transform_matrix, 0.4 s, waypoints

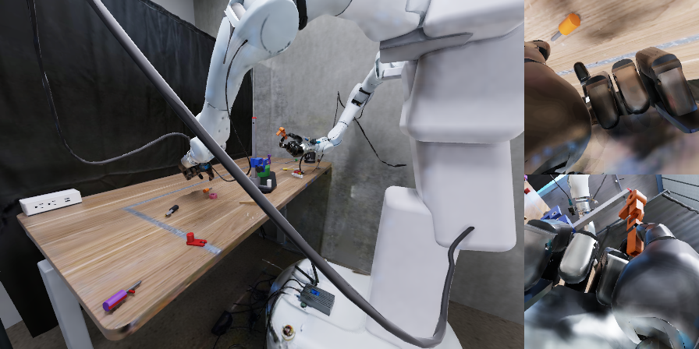R 456 -130 231, 11 78 62, -48 -51 72, 11, tips -18 -151 240, -19 -172 241, -5 -143 145, 21 -138 143, 37 -147 131. L 643 250 69, 12 -47 -88, 98 20 2, 33, tips -44 145 231, -43 189 229, -20 155 132, 0 156 130, 15 166 116. Camera 20 779 294, 52 -82 -26, -84 -54 0
right matrix: -0.869 -0.483 0.107 0.456 0.377 -0.505 0.776 -0.130 -0.321 0.715 0.621 0.231; gripper: 0.011; thumb: -0.018 -0.151 0.240; index: -0.019 -0.172 0.241; middle: -0.005 -0.143 0.145; ring: 0.021 -0.138 0.143; little: 0.037 -0.147 0.131
left matrix: -0.168 0.979 0.116 0.643 0.861 0.203 -0.466 0.250 -0.479 0.022 -0.877 0.069; gripper: 0.033; thumb: -0.044 0.145 0.231; index: -0.043 0.189 0.229; middle: -0.020 0.155 0.132; ring: 0.000 0.156 0.130; little: 0.015 0.166 0.116

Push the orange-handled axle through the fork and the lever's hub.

right matrix: -0.870 -0.480 0.110 0.456 0.378 -0.508 0.774 -0.129 -0.316 0.715 0.624 0.231; gripper: 0.000; middle: -0.005 -0.142 0.145
left matrix: -0.207 0.970 0.126 0.652 0.837 0.242 -0.491 0.252 -0.507 0.004 -0.862 0.066; gripper: 0.036; thumb: -0.043 0.145 0.231; index: -0.043 0.188 0.229
